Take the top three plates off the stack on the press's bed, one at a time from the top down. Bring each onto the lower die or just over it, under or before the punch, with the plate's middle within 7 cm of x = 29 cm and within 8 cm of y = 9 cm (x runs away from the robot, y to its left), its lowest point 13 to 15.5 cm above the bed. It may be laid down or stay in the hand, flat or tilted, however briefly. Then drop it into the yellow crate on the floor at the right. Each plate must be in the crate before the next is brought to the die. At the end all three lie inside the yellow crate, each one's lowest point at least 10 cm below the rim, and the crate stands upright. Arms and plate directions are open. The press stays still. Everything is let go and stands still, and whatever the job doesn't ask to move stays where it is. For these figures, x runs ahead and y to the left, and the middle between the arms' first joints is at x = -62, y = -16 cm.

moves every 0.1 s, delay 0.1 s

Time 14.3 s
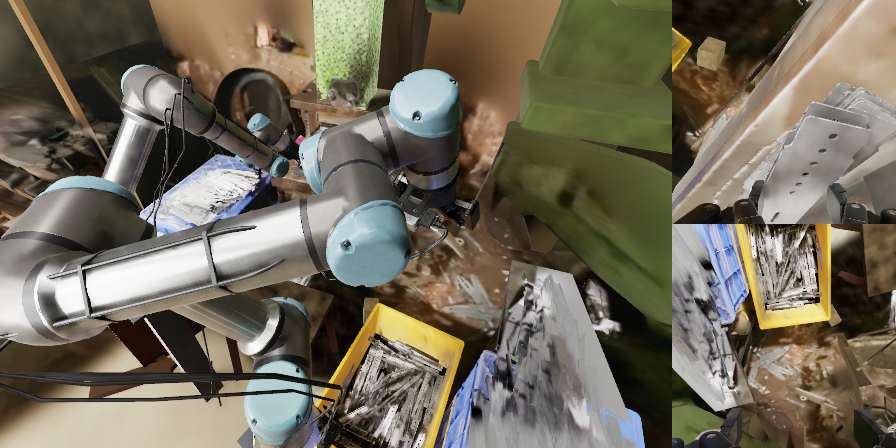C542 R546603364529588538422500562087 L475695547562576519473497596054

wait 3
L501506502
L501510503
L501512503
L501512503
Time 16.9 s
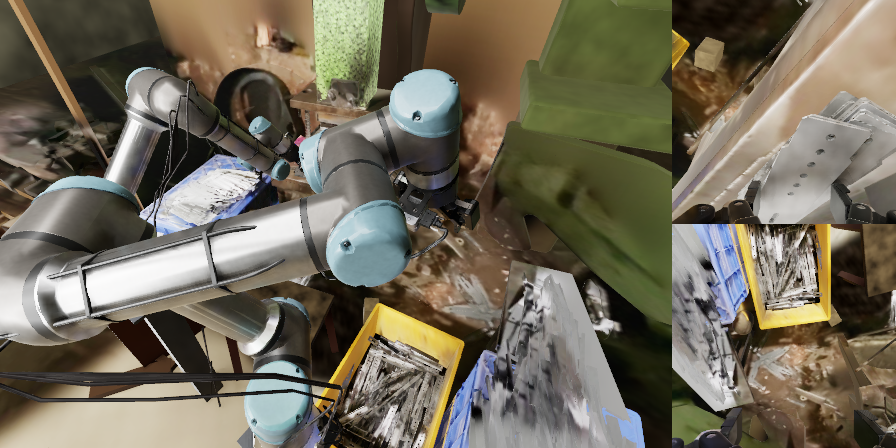C542 R546603364529588538422500562087 L475699548562576520473498596059

hold
hold
hold
hold
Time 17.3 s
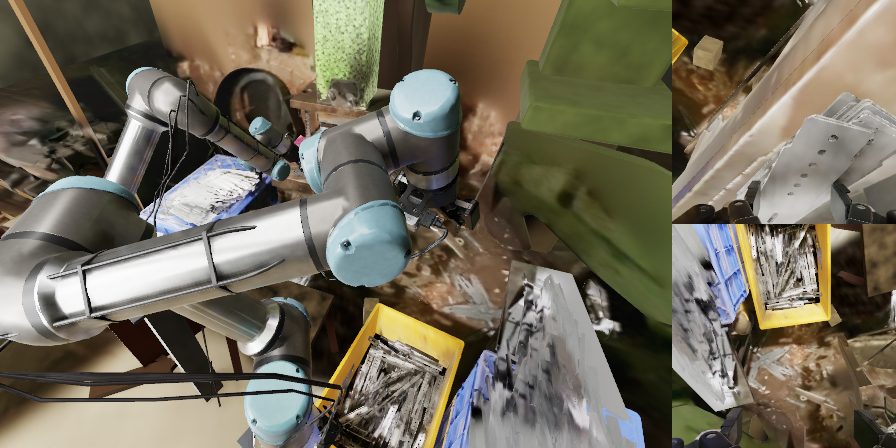C542 R546603364529588538422500562087 L475699548562576521471498596059

hold
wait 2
L500501500500500500484
L500501500500500500484
L500501500500500500484
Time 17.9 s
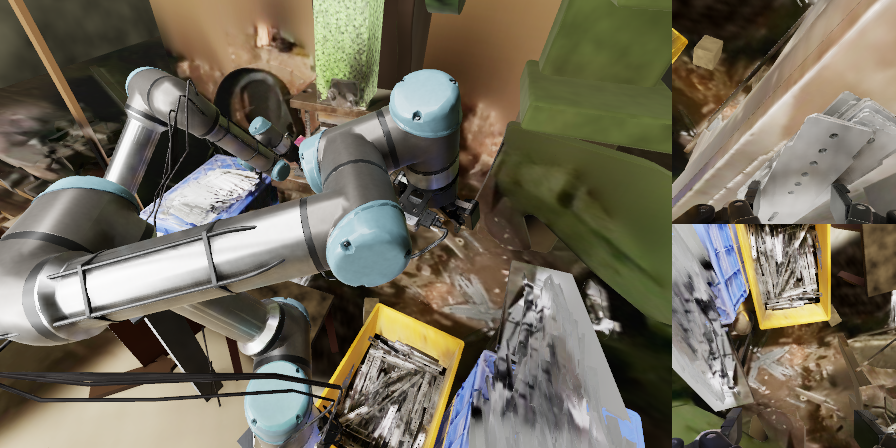C542 R546603364529588538422500562087 L475698548562576521471497596059

hold
L500501500500500500490
L500501500500500500490
L500501500500500500490
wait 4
L500499500
L500496500
L500493499
L499491499
L499489498
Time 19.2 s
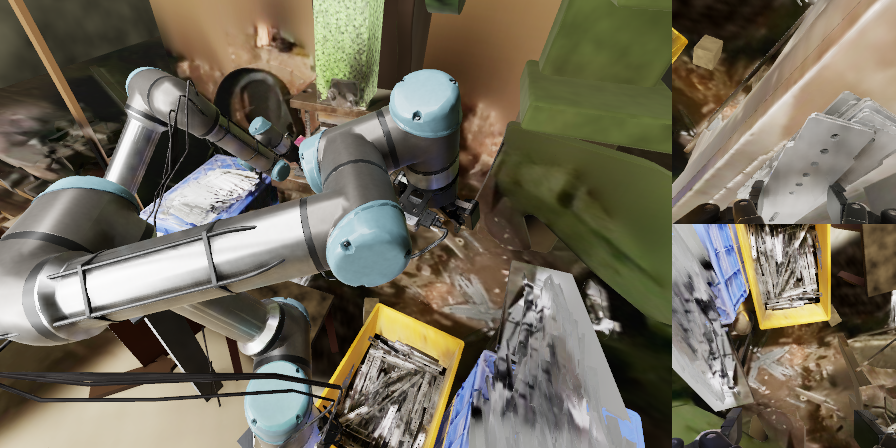C542 R546603364529588538422500562087 L475698548562576521471498596054

L499487498
L500489498
L500491499
L500493499
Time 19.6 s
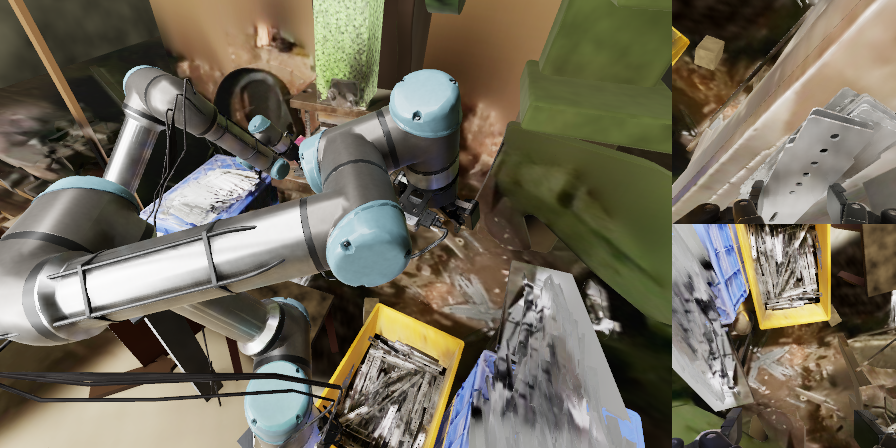C542 R546603364529588538422500562087 L475697547562576521471498596054

L500495500
L500496500
L500497500
L500498500
